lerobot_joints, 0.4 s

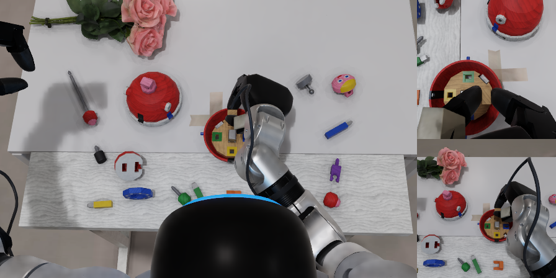R joints -39 6 30 12 -67 58 24, 335 0 76, 5 51 -86, 100 -7 1, 8, tips -7 70 124, -11 86 121, -48 36 55. L joints -37 70 18 20 -5 -15 -55, 301 274 308, -4 -61 -79, 89 -38 24, 12, tips 16 76 122, 16 93 127, 51 47 52. Camera -1 2 845, 35 5 -93, -1 -100 -6
{"right_j1.pos": -39.4, "right_j2.pos": 5.8, "right_j3.pos": 29.7, "right_j4.pos": 12.0, "right_j5.pos": -67.3, "right_j6.pos": 57.9, "right_j7.pos": 24.3, "right_grip.pos": 9, "right_thumb_x.pos": -7.2, "right_thumb_y.pos": 70.1, "right_thumb_z.pos": 123.9, "right_index_x.pos": -11.0, "right_index_y.pos": 86.1, "right_index_z.pos": 121.4, "right_middle_x.pos": -47.5, "right_middle_y.pos": 36.4, "right_middle_z.pos": 55.3, "left_j1.pos": -36.6, "left_j2.pos": 69.9, "left_j3.pos": 17.7, "left_j4.pos": 20.4, "left_j5.pos": -5.3, "left_j6.pos": -14.5, "left_j7.pos": -54.7, "left_grip.pos": 13, "left_thumb_x.pos": 16.0, "left_thumb_y.pos": 75.7, "left_thumb_z.pos": 121.5, "left_index_x.pos": 16.3, "left_index_y.pos": 93.4, "left_index_z.pos": 126.6, "left_middle_x.pos": 51.4, "left_middle_y.pos": 46.8, "left_middle_z.pos": 52.0}

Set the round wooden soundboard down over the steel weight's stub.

{"right_j1.pos": -39.7, "right_j2.pos": 4.5, "right_j3.pos": 30.4, "right_j4.pos": 9.8, "right_j5.pos": -68.1, "right_j6.pos": 58.9, "right_j7.pos": 27.3, "right_grip.pos": 23, "right_thumb_x.pos": -7.7, "right_thumb_y.pos": 67.3, "right_thumb_z.pos": 124.8, "right_index_x.pos": -11.7, "right_index_y.pos": 88.5, "right_index_z.pos": 122.2, "right_middle_x.pos": -47.5, "right_middle_y.pos": 36.4, "right_middle_z.pos": 55.3, "left_j1.pos": -36.6, "left_j2.pos": 69.9, "left_j3.pos": 17.7, "left_j4.pos": 20.4, "left_j5.pos": -5.3, "left_j6.pos": -14.5, "left_j7.pos": -54.7, "left_grip.pos": 16, "left_thumb_x.pos": 15.9, "left_thumb_y.pos": 76.0, "left_thumb_z.pos": 121.4, "left_index_x.pos": 16.2, "left_index_y.pos": 93.0, "left_index_z.pos": 126.4, "left_middle_x.pos": 51.4, "left_middle_y.pos": 46.8, "left_middle_z.pos": 52.0}
